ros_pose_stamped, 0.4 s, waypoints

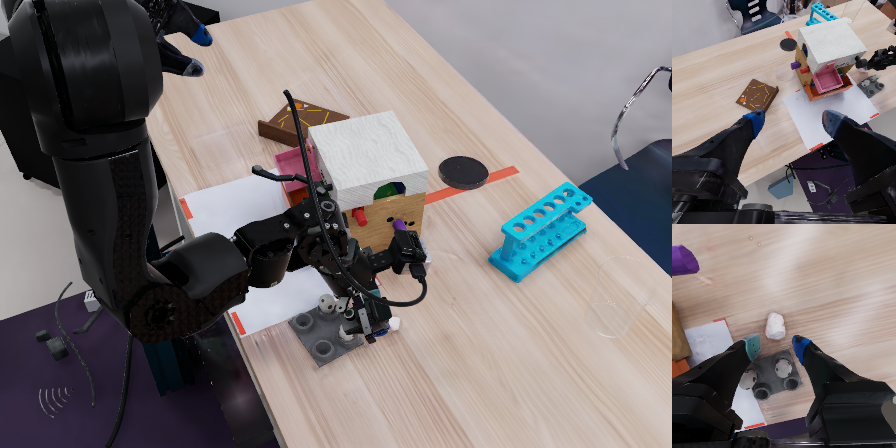R 256 -190 31, 36 -10 -93, -24 -97 1, 39. L 172 211 220, 74 -37 -57, -44 -90 1, 71. Camera -18 -644 771, 29 62 -73, 91 -43 0
right_pose: {position: {x: 0.2561, y: -0.1900, z: 0.0314}, orientation: {x: 0.974, y: -0.119, z: 0.189, w: 0.030}}
right_gripper: {position: 0.0390}
left_pose: {position: {x: 0.1723, y: 0.2105, z: 0.2200}, orientation: {x: 0.862, y: -0.200, z: 0.452, w: 0.108}}
left_gripper: {position: 0.0708}

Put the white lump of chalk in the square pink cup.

right_pose: {position: {x: 0.2680, y: -0.1895, z: 0.0131}, orientation: {x: 0.974, y: -0.120, z: 0.192, w: 0.025}}
right_gripper: {position: 0.0401}
left_pose: {position: {x: 0.1722, y: 0.2104, z: 0.2200}, orientation: {x: 0.862, y: -0.200, z: 0.452, w: 0.109}}
left_gripper: {position: 0.0706}
